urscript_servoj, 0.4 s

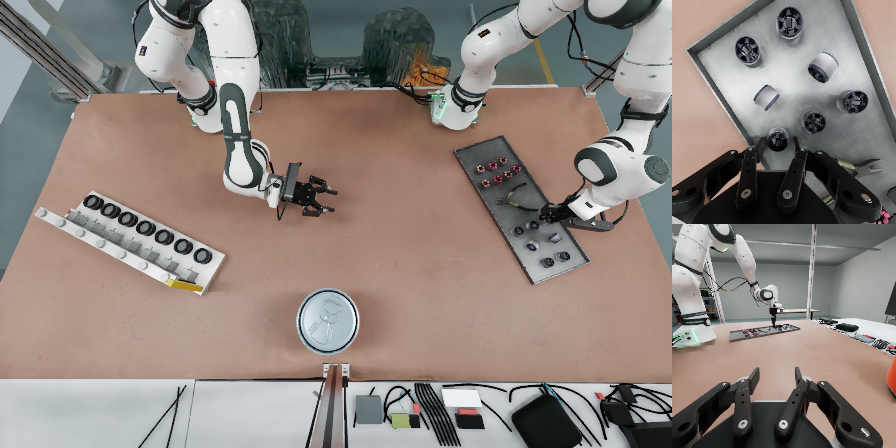R joints 79 41 -43 -125 139 104 -144, 451 2 138, 15 96 -23, 99 -15 0, 61. L joints 27 26 2 -127 1 152 38, 474 800 26, -1 0 -100, -16 -99 0, 50. Camera 818 25 943, -33 -2 -94, 0 100 -2
servoj([1.3707, 0.7109, -0.7445, -2.1839, 2.4248, 1.8077, -2.5121]) # right
rq_move(79) # right
servoj([0.4739, 0.4513, 0.0289, -2.2138, 0.0148, 2.6546, 0.6621]) # left
rq_move(113) # left

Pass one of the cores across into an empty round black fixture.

rq_move(80) # right
servoj([0.4744, 0.4718, 0.0275, -2.1910, 0.0131, 2.6505, 0.6632]) # left
rq_move(111) # left
